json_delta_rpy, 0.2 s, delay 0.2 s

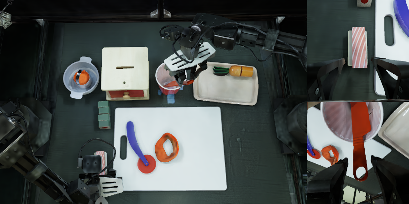R 109 -71 153, -26 7 -96, 47 -86 -19, 39. L -145 198 21, 58 3 -81, 7 -100 1, 51. Camera -238 29 991, 32 0 -95, -1 -100 0

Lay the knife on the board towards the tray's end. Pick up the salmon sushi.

{"right": {"position": {"x": 0.5, "y": 0.4, "z": 3.3}, "rotation": {"roll": -0.2, "pitch": 0.1, "yaw": -0.4}, "grip": 0.19}, "left": {"position": {"x": -0.4, "y": -0.6, "z": 0.0}, "rotation": {"roll": -0.3, "pitch": -0.2, "yaw": 0.1}, "grip": 0.43}}
